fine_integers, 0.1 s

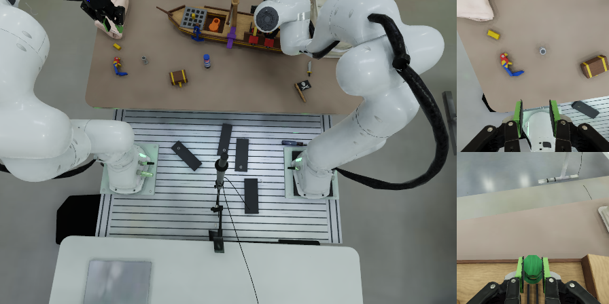R 607 -178 121, 76 -12 -64, -16 -99 0, 25. L 388 380 252, 0 0 -100, -17 -99 0, 38. Camera -240 -26 1003, 25 0 -97, 3 -100 1
60708,-17782,12058,27794,-2313,12950,2514,38760,38027,25221,31255,-2666,-31,3843

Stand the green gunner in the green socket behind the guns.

60723,-17762,11462,27800,-2325,12983,5,38755,38028,25231,31268,-2674,-40,3838
